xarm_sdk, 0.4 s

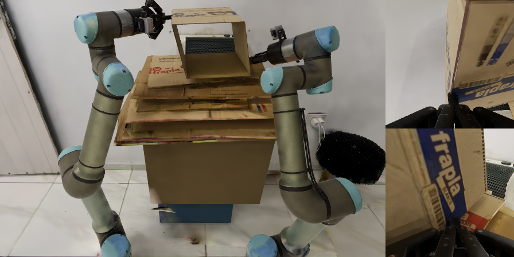R 381 -228 889, 66 61 -44, 67 -74 0, 1. L 373 77 1049, 73 -68 -3, -4 0 -100, 0. Camera -564 1 1213, 83 -1 -56, -1 -100 1
right.set_servo_cartesian([381.2, -227.6, 889.4, 179.9, -64.1, 42.5])
right.set_gripper_position(6)
left.set_servo_cartesian([373.0, 77.5, 1048.9, -91.7, -1.5, -132.6])
left.set_gripper_position(1)

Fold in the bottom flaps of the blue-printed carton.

right.set_servo_cartesian([381.0, -229.1, 890.1, 180.0, -64.0, 42.4])
right.set_gripper_position(0)
left.set_servo_cartesian([374.9, 48.9, 1053.7, -89.9, 0.1, -133.6])
